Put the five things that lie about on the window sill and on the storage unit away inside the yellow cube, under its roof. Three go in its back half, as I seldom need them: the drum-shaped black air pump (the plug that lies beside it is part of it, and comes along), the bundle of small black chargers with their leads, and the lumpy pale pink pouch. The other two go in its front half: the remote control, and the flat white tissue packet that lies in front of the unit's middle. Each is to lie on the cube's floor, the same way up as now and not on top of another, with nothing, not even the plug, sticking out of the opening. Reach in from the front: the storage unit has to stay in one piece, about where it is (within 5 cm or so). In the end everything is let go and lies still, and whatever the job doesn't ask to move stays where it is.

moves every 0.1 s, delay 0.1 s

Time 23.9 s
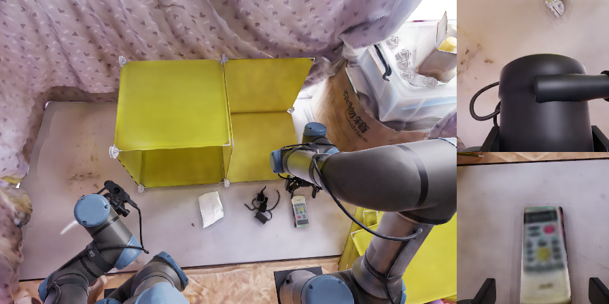C565 R587768323502583444400500496087 L405738300473595517577532444082

hold
L503499501
L510496504501500502490
L520491508503499504490
L530486512506499506490
L539482513509498507490
L545480513512499507490
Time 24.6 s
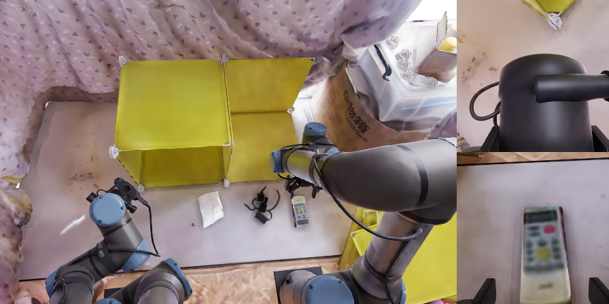C565 R587768323502583444400500496087 L413734304468592522575539447082

L549478511514499506490
L549477508515499504490
L547476504515499503490
L541479501514499501490
L533483500512500500490
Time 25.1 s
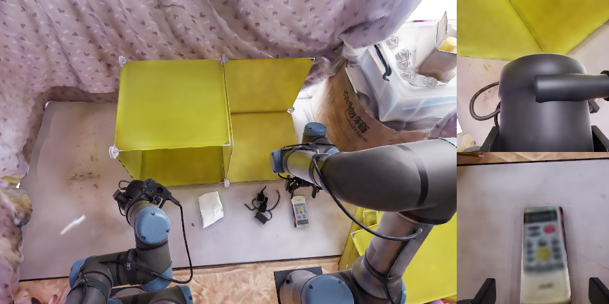C565 R587768323502583444400500496087 L435724308460582540573555459082

L521490499508500500490
L509495499503500500490
L502499499
hold
hold
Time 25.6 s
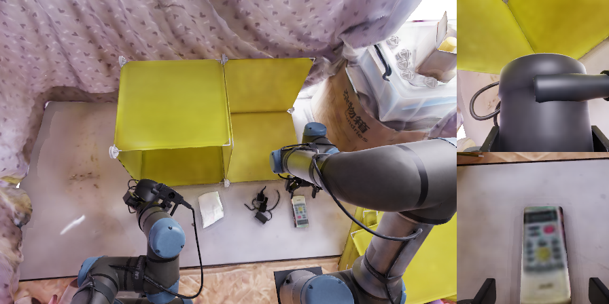C565 R587768323502583444400500496087 L442720307460579547573558464082

hold
hold
L500500502
L501499506503499499490
L503497513505498498490
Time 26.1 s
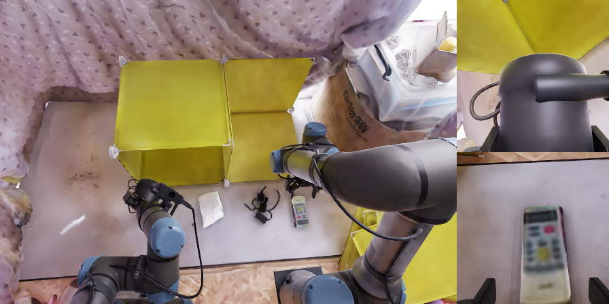C565 R587768323502583444400500496087 L442720308460579548573558464082

L506495519508497497490
L509495525510497496490
L510494530513496495490
L512495533514496494490
L514495535515495493490
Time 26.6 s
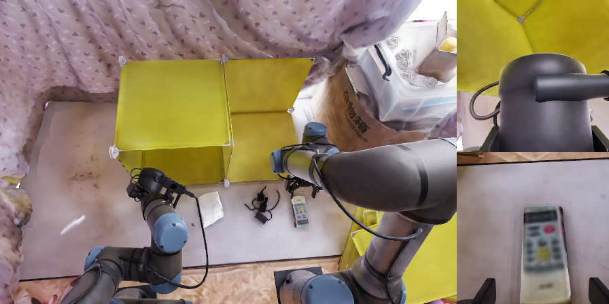C565 R587768323502583444400500496087 L445718318462573557578558477082

L517497535516495492490
L518498535517495490490
L520500533518495489490
L520502531518496488490
L521504527517496488490
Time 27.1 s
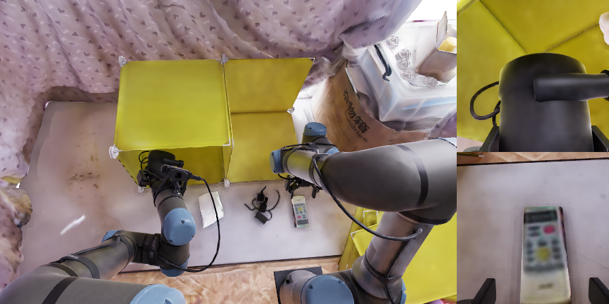C565 R587768323502583444400500496087 L453717334467561573587549498082

L521506523516497488490
L521506519516497488490
L519508514515497488490
L517508510514498488490
L516509506512498489490
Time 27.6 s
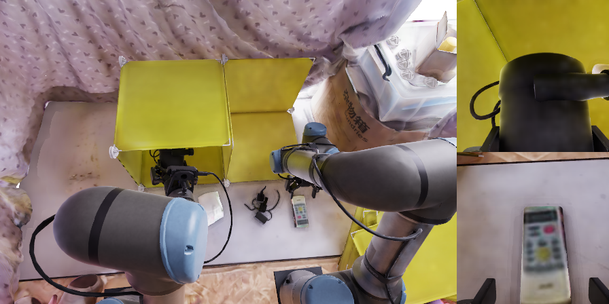C565 R587768323502583444400500496087 L462719343473546585594530513082

L514508504510499491490
L511507502508499493490
L508505501506500494490
L505503500504500496490
L502501499
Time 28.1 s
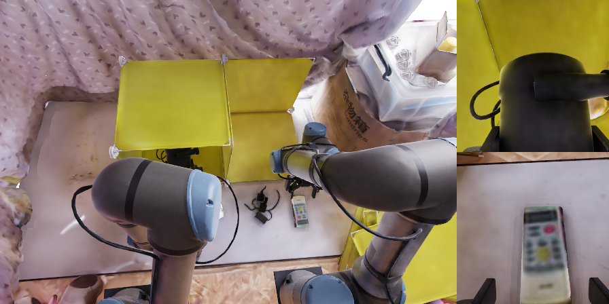C565 R587768323502583444400500496087 L467722345478537590597515518082

hold
hold
hold
hold
hold
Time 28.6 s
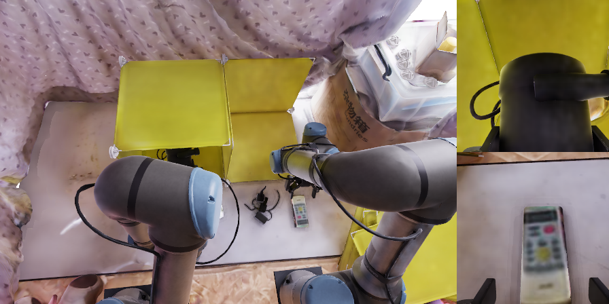C565 R587768323502583444400500496087 L468722345478536591597514518082

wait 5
L501505507
L501518525497499500490
L501536551494499500490
L498552572491498500490
L495562584490498499490
L491566587489498499490
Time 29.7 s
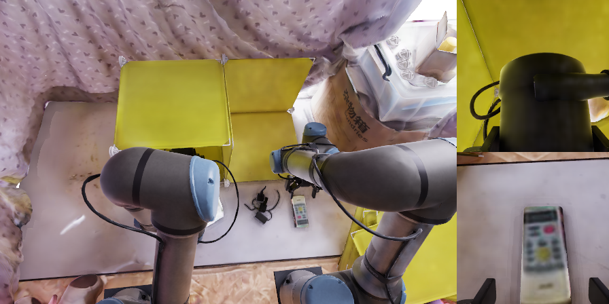C565 R587768323502583444400500496087 L468737364477543587597516518082

L487565584489498498490
L485559574490498499490
L486547558492498499490
L490530537495498499490
L495513516
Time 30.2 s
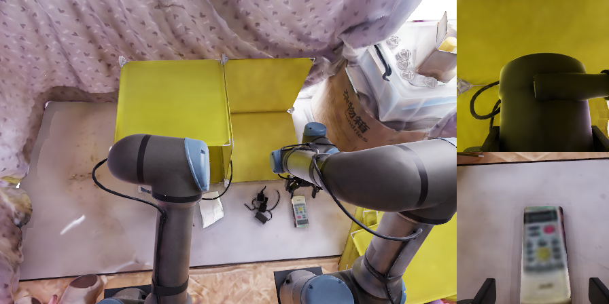C565 R587768323502583444400500496087 L462763397475556579597516519082

L499503504
hold
hold
hold
L500501500500500500514
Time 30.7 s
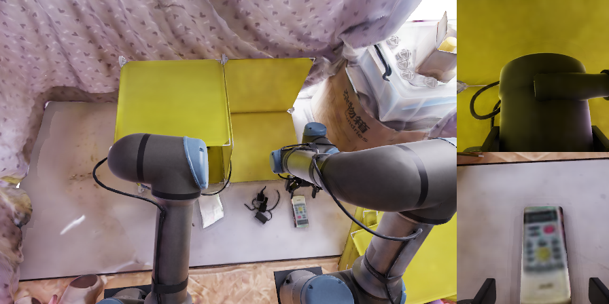C565 R587768323502583444400500496087 L461764400474557578597516520082

L501500500500500500506
L501500499500500500506
L501500499
L500500500
hold
